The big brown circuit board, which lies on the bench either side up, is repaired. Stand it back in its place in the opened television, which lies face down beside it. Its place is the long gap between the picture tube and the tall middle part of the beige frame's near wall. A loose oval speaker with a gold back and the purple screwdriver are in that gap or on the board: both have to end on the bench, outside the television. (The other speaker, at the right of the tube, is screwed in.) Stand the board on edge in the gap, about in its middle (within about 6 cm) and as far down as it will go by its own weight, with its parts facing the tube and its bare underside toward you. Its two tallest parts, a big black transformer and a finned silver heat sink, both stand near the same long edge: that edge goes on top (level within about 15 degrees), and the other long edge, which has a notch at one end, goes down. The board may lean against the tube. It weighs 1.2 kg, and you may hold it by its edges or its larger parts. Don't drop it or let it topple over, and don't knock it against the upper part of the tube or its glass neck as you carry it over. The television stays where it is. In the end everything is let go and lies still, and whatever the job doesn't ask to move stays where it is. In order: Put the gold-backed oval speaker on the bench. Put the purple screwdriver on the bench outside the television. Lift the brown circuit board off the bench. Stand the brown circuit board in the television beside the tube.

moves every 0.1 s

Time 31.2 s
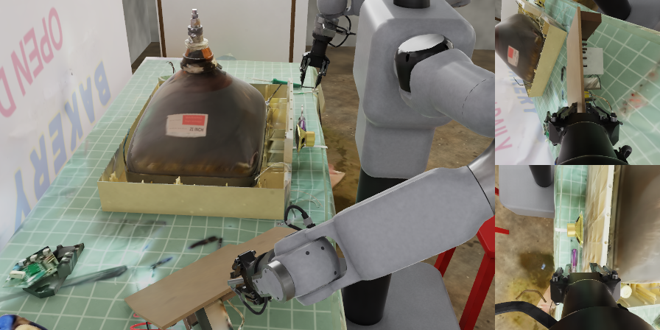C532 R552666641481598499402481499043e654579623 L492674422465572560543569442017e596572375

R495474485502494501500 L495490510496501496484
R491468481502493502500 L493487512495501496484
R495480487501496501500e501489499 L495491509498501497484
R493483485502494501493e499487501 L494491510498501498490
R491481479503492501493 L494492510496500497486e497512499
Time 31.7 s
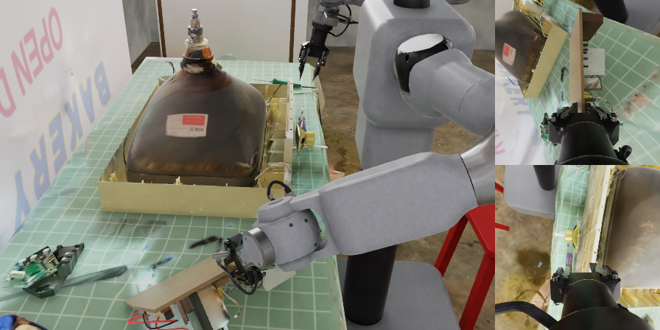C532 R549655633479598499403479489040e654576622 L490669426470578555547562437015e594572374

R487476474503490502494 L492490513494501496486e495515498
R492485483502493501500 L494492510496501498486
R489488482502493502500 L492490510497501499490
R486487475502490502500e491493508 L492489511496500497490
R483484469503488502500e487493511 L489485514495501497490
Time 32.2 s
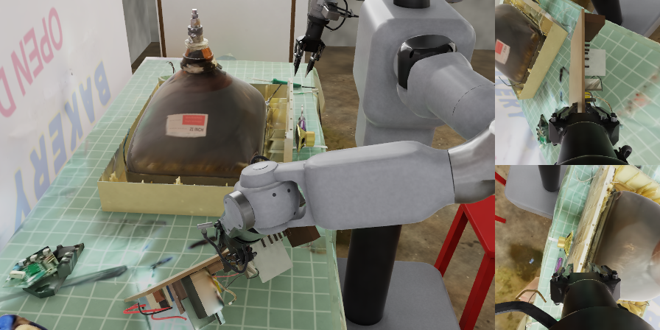C532 R543648624476597499406476476036e651576625 L487666430475584549550554433015e591576373

R491491481502493501500 L492489511497501499490e490509499
R490492480502493501500 L491489512497501499490e488509499
R486490475503490502500 L490487515496500497490
R482487468503487503500 L488485518495500497490
R490492480502493502500 L491489513
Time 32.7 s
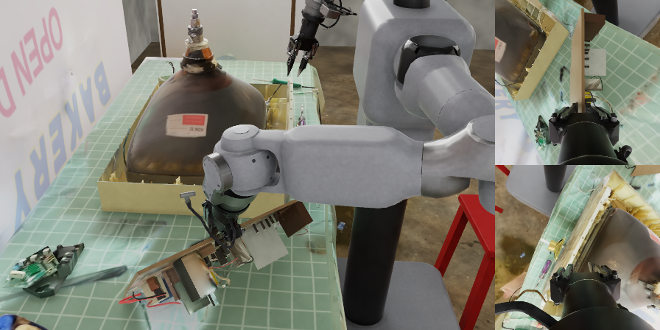C532 R536642611473596499412475459036e644576631 L483661435480589541553545429014e582579373

R489492481502493502500 L491490513498501499490
R486489475503490502500 L490489514496501497488
R482487469503488502500 L487487517495501496488
R489492481502492501500 L491491512498500498488
R490492481502493502500 L491492513498500499490
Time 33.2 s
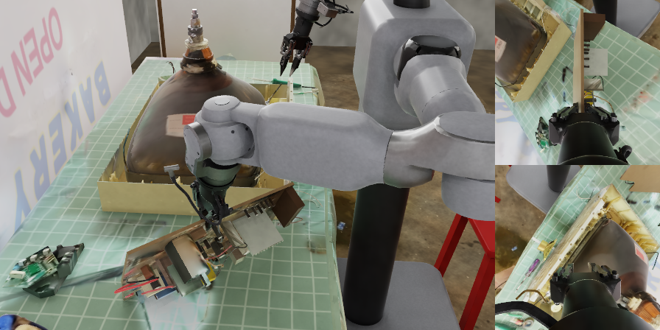C532 R528637600470595498421474445036e631577639 L479656442484592535555538425012e570579374

R487489475503491502500e470500514 L490492514496500497489
R484487468503488503500 L487489517495501496489
R491493480502493502500 L491493512497501498490
R492493480502493502500 L491494512497500498490
R489490473503491502500 L489494514496500497491
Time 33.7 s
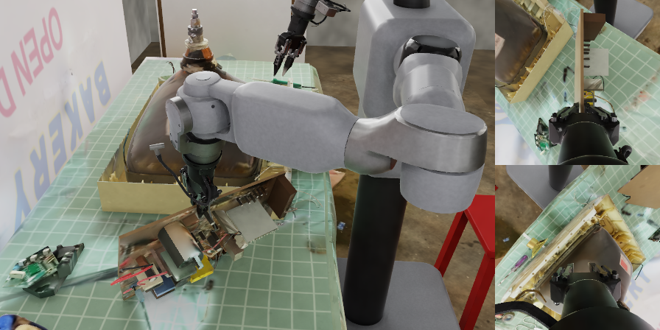C532 R522632588467594497431474433036e616578646 L474652448490595528557529423010e558577376

R487488469503490503500 L487493516496500497491
R492492479502493502500 L491495511497500498491
R495494484501495502500 L493497509497500498492e481489508
R495494484501495502500 L493497508497500498492e482487508
R496495484502495502500 L493497508498500498492
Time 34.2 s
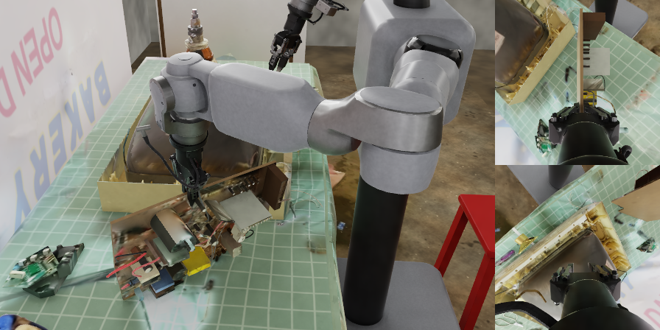C532 R518628577463593495440473425036e601579649 L470650453494597522557522421008e546574381

R497496487502496501500 L495498506498500498493
R498498490500497502500 L496499504
R499499495 L497499502
Le498493502
Le499493501
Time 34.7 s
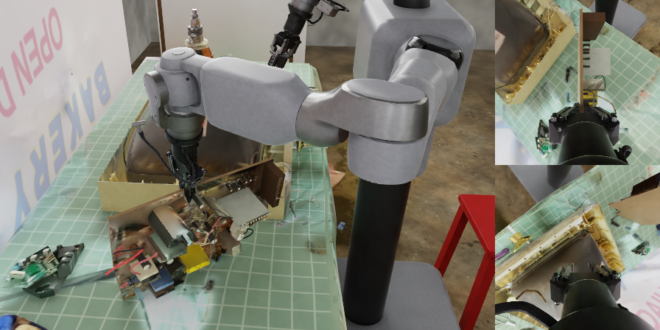C532 R517627574461592494444471423036e597579649 L469650455495598521558520421008e543572382

hold
hold
hold
R498497490501496500500 L500496500
R495494479502493501500 L501492501
R492491470503491501500 L501487502
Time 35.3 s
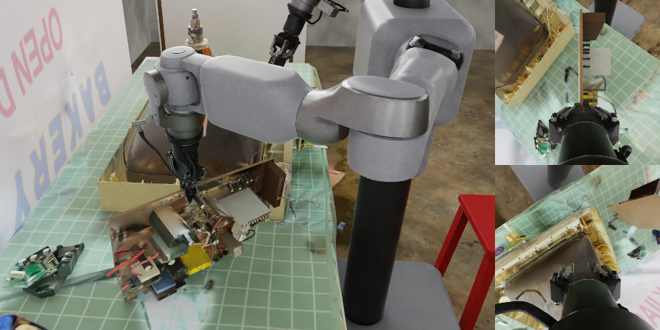C532 R516627570461592492448471420036e592579650 L470649454496598520558519421007e543571382

R491489468504490502500 L500483505500500500494
R489488467505489503500e449469492 L498479508500501501494e498484504
R490489466504490502500e453469488 L498473512500503501494e494478506
R490489467503490502500 L499471512498504501494
R490489467502490502500 L500471513498505500494
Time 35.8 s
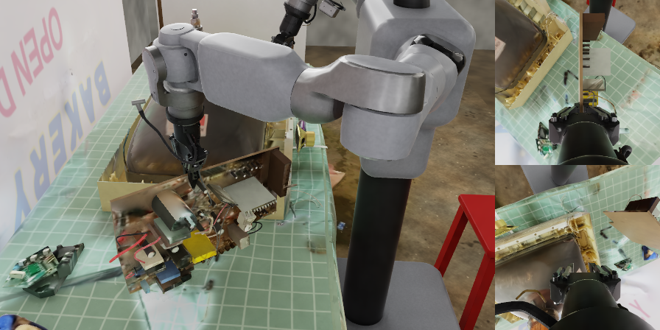C532 R511621551459591491467476409036e565564644 L472641457500599516555514418007e540564385

R490489467502490502500 L500472517498505500494
R489488466503490502500e471462478 L500473521498506500494e488470515
R489488466503490502500e476457476 L501474523497506500494e488465518
R489488469503490503500 L503476523496506500494
R490489468503490502500 L504478525495507499494
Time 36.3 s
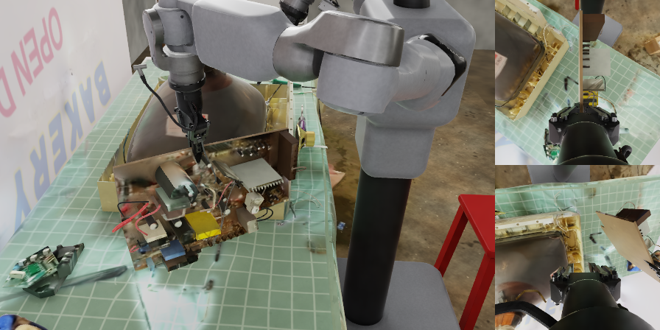C532 R507617535458590487484479404036e551549634 L474632464504599510548507412007e534554392

R490489467503490502500e482466472 L506480529496507499494e485465528
R489488465502490503500e487463471 L505481532496507499494e487461531
R488488468503490503500 L505484529495507499494
R489489467503490502500 L505487529495507499494
R488488466503490502500e489474469 L506488531496507499494e490468536
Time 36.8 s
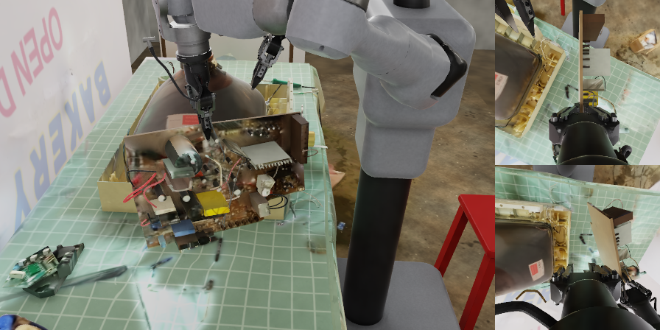C532 R502611516458589484506484401036e540535618 L480626480510599499535496406007e525539408

R489488466502490502500e493473469 L506488533496507499494e493464541
R489489470502491502500 L505488527495506499494
R492493481502495501500 L502492516497504500494
R493493484501496501500 L500494508e506480516
R494493484501495502500e501487485 L498495503e511478513
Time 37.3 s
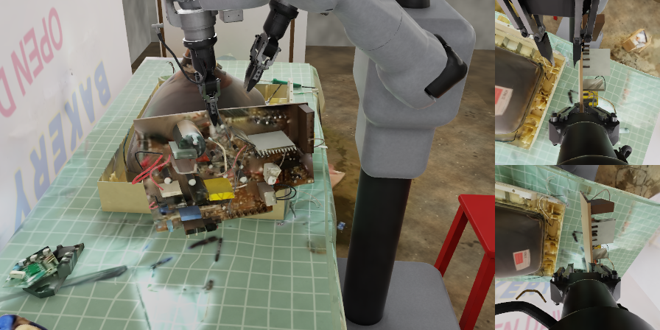C532 R499608504458589481519488403036e537527607 L482623489512599494527491404007e523528422

R494494483501495502500e502485485 L497495500
R494495488501497501500 L497496499
R495496491501498500500 L498496502e510482512
R496496492501498500500 L498496502e513478516
R497497493500498501500 L497496499
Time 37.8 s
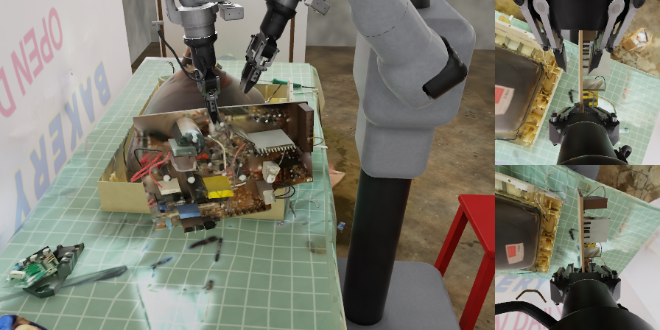C532 R497606498458588480525490404036e536523602 L482622489511599493527491404007e527521427

R497497494e503494495 L498498498
R498497494500498500500e503493494 Le510483515
R497497495 Le513479520
R497497495501499500500 L499499499
R498498497 L499500497
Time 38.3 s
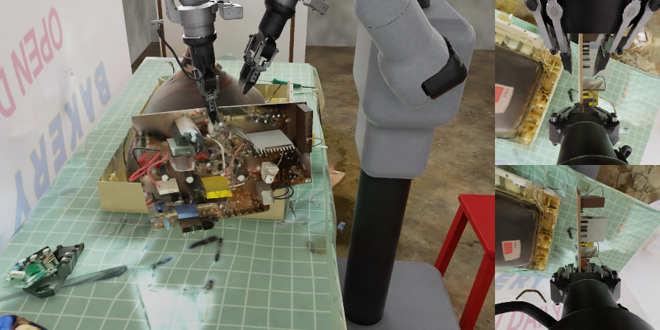C532 R496605495458588480528491404036e536522599 L481622489511599493528490404007e529517430

R499498500
R499499501
hold
hold
hold
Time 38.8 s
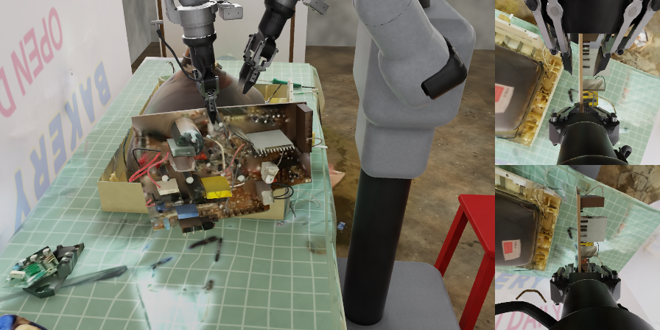C532 R496605495458588480528491404036e536522599 L481622489511599494528491404007e530516431

hold
hold
R495507498499500501500
R490514496
R488525495
R487526494500500501500
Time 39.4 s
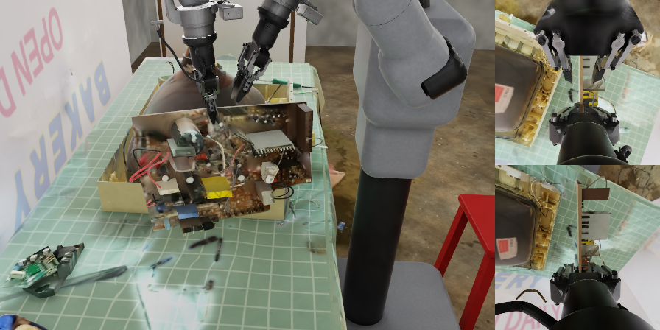C532 R492611494456587479528491404036e533524597 L481622489511599494528491404007e530516431

R488523494
R493515496
R494512497
R494511496
R495512496499500500500
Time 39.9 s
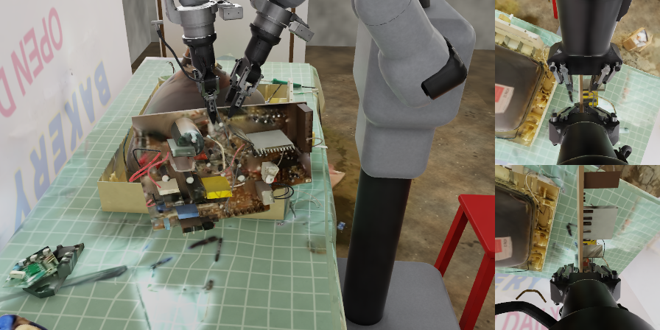C532 R488618492456587479528491404036e529526594 L481622489511599494528491404007e530516431

R495509497e493509500
R497508499
R497506498
R497506497
R497507497
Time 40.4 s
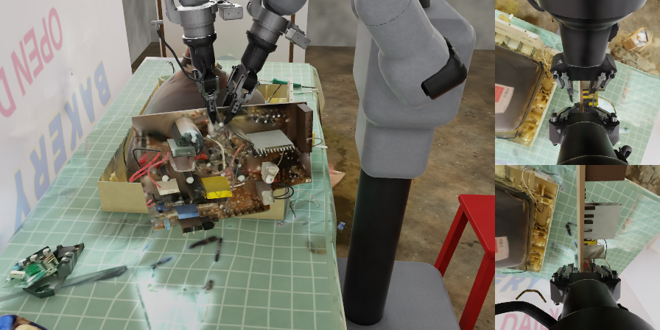C532 R486621491455587478528490404036e526529594 L481622489511599494528491404007e530516431

R497507498
R498504499
R499502499500500500464
R500501499500500500464
R500501499500500500475
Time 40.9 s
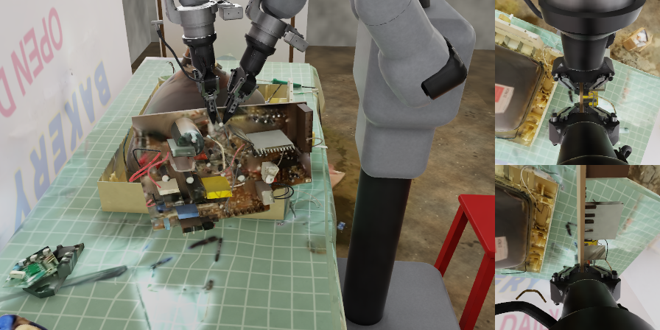C532 R485623491456587478528491404007e525530593 L481622489511599494528491404007e530516431

R500500499499500500494
R500500499499500500494
R500500499500500500494
hold
Re498504501
Re498504501
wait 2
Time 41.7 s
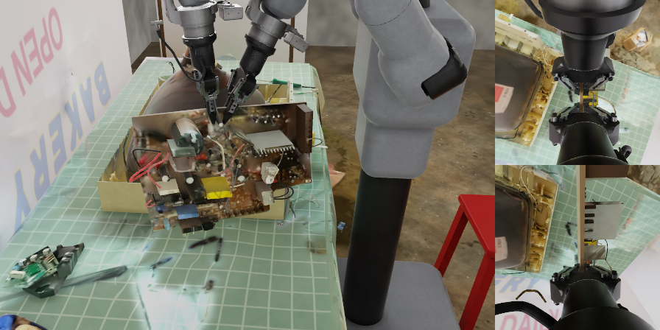C532 R485623491456587478528490404007e525530593 L481622489511599494528491404007e530516431

hold
L500500501500500500528
L500500501500500500528
R499498499 L500501500500500500523
R496494498 L501503498500499499507
R497494498 L501503498
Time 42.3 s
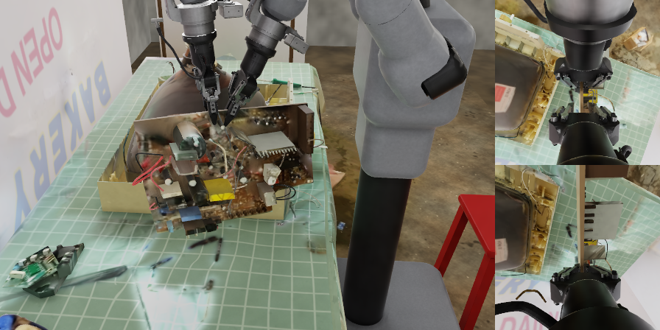C532 R486624491457588479528491404007e524531593 L481621490510599494528491404034e530516431

R497495499 L501503499
R498497499
L499492500
L498483501
L495471500e514486509
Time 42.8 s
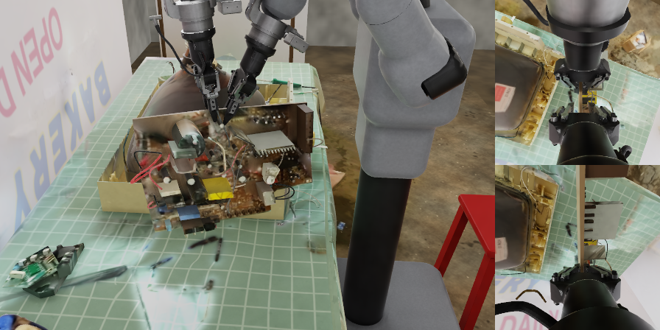C532 R486623491456587478528491404007e525531593 L482618489512599494528491405034e531515431

L494464498e517483511
L493471495
L493480484499498501500
L494485472499496501500
L493486470500496501500e516494490
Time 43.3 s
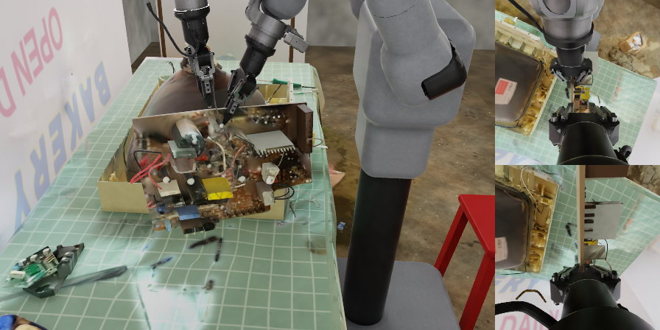C532 R486623491456587478528491404007e525531593 L479607482512599494531490405034e537511430

Re497506502 L494489469501496501500e516494491
Re497506502 L494491466500495501500
L495492466500495500500
R500496506500502499494 L495493466500496500500
R497491513499504499494 L495493465500496500500
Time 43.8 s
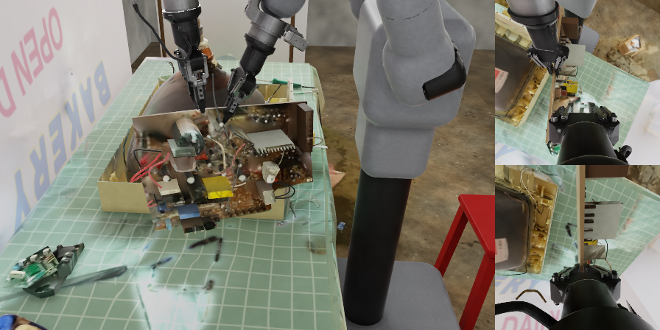C532 R485622492456587479526490404007e525531595 L477603466512599495538490408034e543511424

R494487515499504500494 L495493465500496501500e512498491
R494482519499505500494 L494493467500496501500e512497494
R495479524499507498494 L495492467500495501500
R492476528499508499494 L495493467500495500500
R494484517499505500494 L497495478
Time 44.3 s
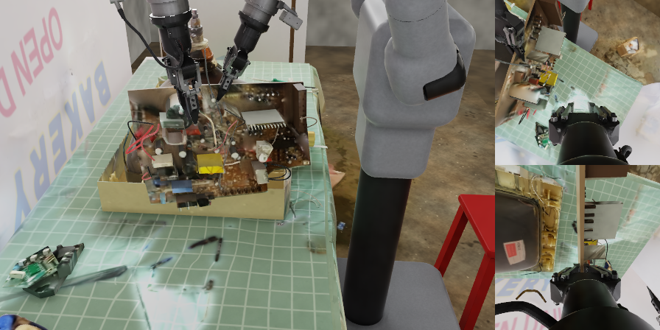C532 R482613503455588482515487402007e532530604 L475601450512599496544491411034e547511420

R494483517499505500494 L498497490
R494480522499507498494 L499498499
R489474528499508499494 L499498500
R491482517499505500494
R494483517499506500494e516492509
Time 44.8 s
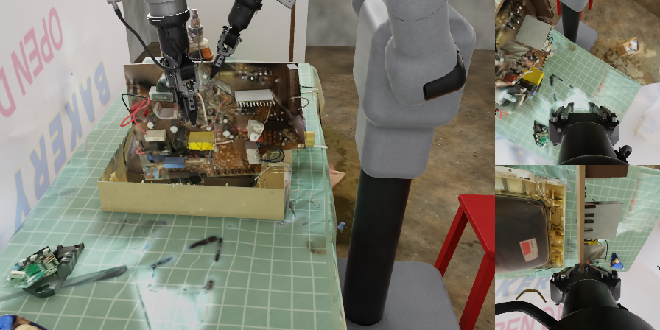C532 R479604513455588485504485401007e538529611 L474600449512599495544490411034e548510420

R496480523499507499494e521489510 Le503495506
R492474530499509499494 Le503495507
R493482520499506500494
R500484517499507500494
R506480522500510499494e524485504
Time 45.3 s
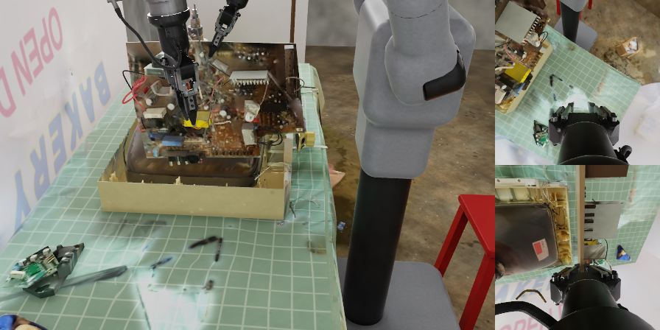C532 R478595524455589489490483402007e546526615 L474600448512599495544490411034e548509422

R507474528500511499494e531481504
R502481518500507500494
R507484516500509500494
R516483518500511500494
R520477522501512500494e536480498
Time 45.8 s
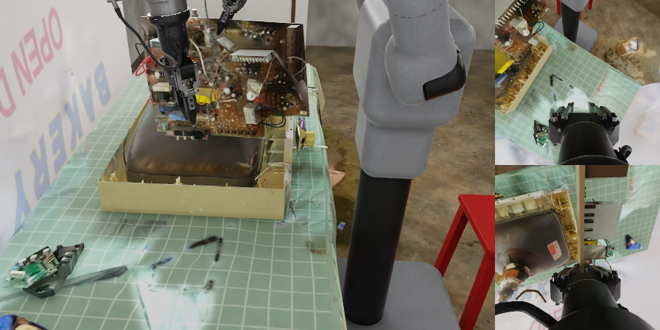C532 R484584534455589497472483406007e558519616 L474600448512599495544490411034e548509422

R521477519501512500494e540476494
R521478520502512501494
R521479521502512501494
R524481520501512499494e535486494
R523480520501512499494e540484490
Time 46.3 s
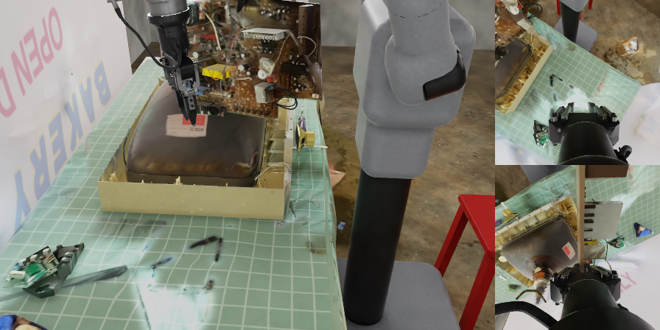C532 R496574543456589508452484414007e576511613 L474600448512599495544490411034e548509422

R521477521501513501494
R520477521501513501494
R522479520501513500494e547485480
R521479520501513500494e557482470
R520480524501514501494
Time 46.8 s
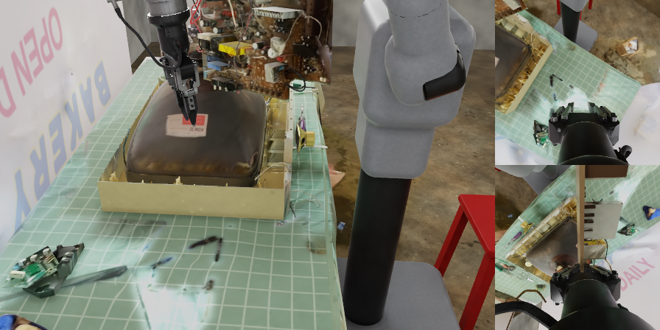C532 R508563552459589519433485427007e598504605 L474600449512599495544490411034e548509422

R520484528501514501494
R519489527501513500494e549496470
R518497529501512501494e543501477
R517504532500513501494
R519508534500513500494
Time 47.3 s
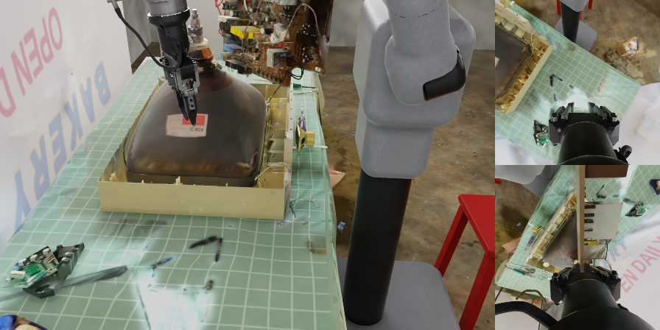C532 R517560565462588527419482444007e619504596 L474600449512599495544490411034e548509422

R518513533500512500494e530508490
R516516533500511501494e531509488
R515519533500511501494
R510513522500507500494
R510513522500507500494e518504485
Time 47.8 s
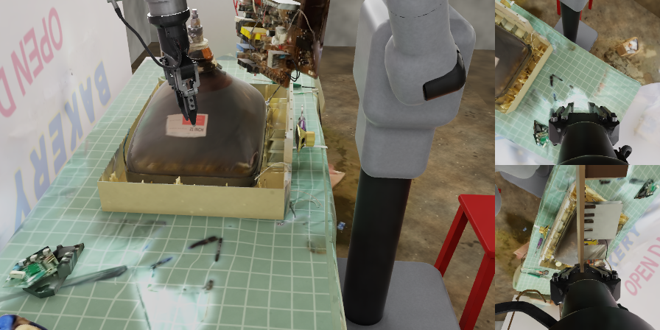C532 R524567578464588532411479458007e632509593 L474600449512599495544490411034e548509422

R512515527500509500494e523506479
R516518535501511500494
R511513522500507500494
R510513521500507500494e514505484
R512515526499509501494e516505480
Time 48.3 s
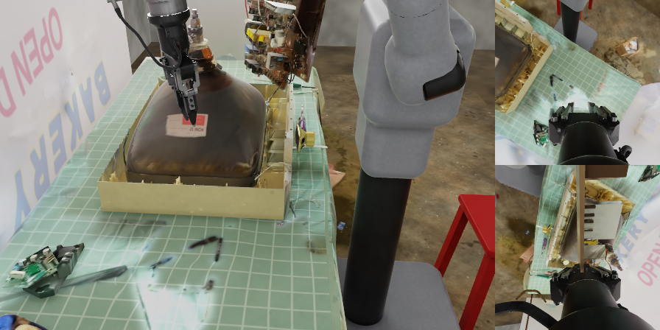C532 R529573590467587536407477472007e640512587 L474600449512599495544490411034e548509422

R517518534500511500494
R511513522500507500494
R508516520500508498494
R507521524500511497494e493491488
R510526530500512495494e489488487
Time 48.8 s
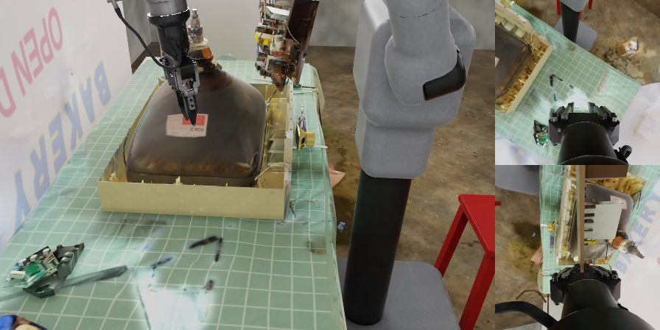C532 R533580601473587540404476486007e643513583 L474600449512599495544490411034e548509422

R505528522500511492494
R499526515501510490494
R497523511501508490494
R498513507501505494494
R497510504501504495494e475489505
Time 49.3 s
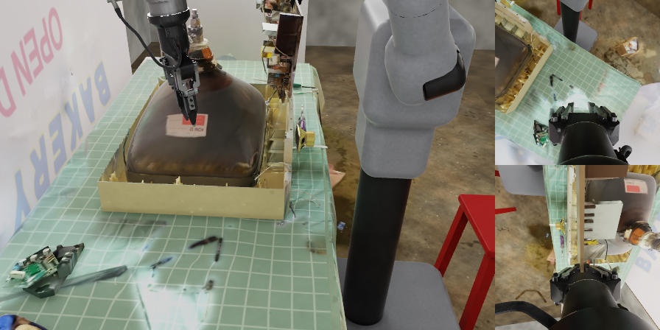C532 R533592608490590543401488501007e628503580 L474600449512599495544490411034e548509422

R497510503501504494494e472489506
R497510503500504494494
R498508503500503495494
R498506503500503495494
R498506503501503495494
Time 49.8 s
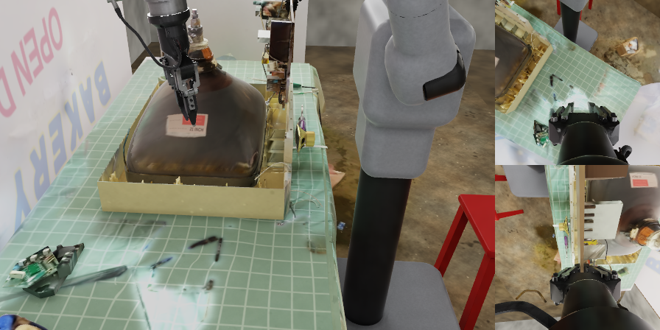C532 R531596609499590543400496507007e618499582 L474600449512599495544490411034e548509422

R499506502501502496494
R499506502501502496494e484496503
R500505502500502496494
R500503502500501497494
R501501502
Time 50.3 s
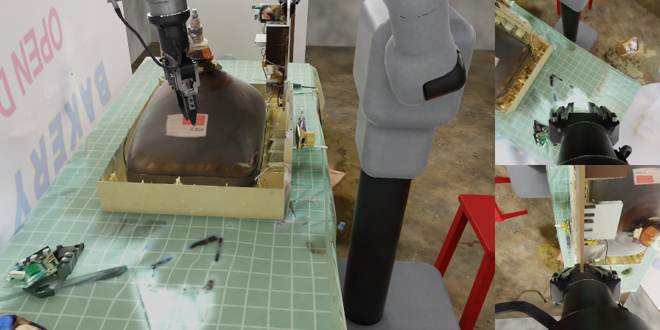C532 R530598609503590543400499509007e612497583 L474600449512599495544490411034e548509422

R502500502
R502500502
R503501502
R502501501
hold
hold
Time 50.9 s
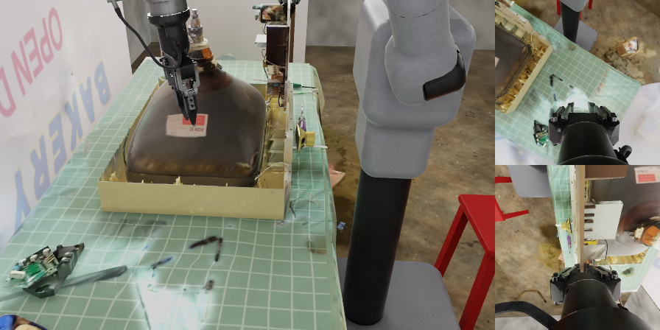C532 R530598610504590544400500509007e611497583 L474600449512599495544490411034e548509422

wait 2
R500506501
R500512501
R501524500
R503532499501500499494
R504538499
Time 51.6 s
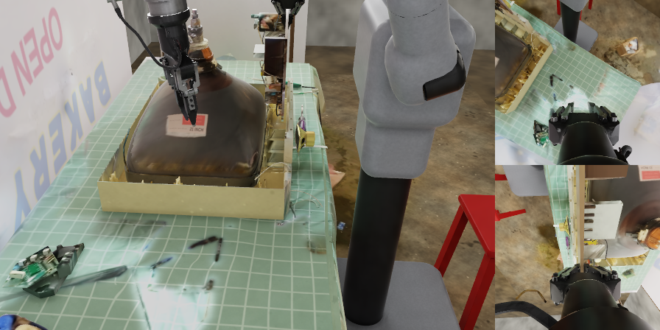C532 R529607610503589545400499509007e606497585 L474600449512599495544490411034e548509422

R505539499e476501516
R504525498e485501513
R504522498
R501524499
R503526499
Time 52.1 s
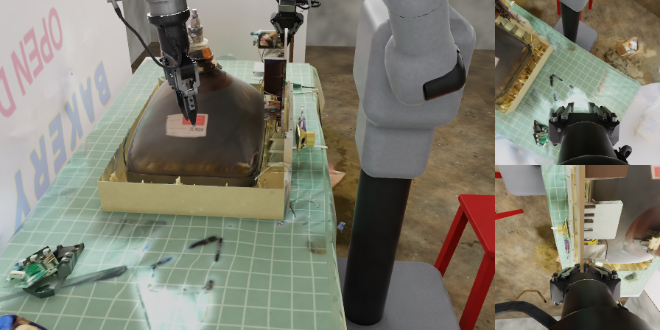C532 R529620610503589545400499509007e597497589 L474600449512599495544490411034e548509422

R506522498
R504517499e485497492
R503514499e487496488
R504511500
R504507499
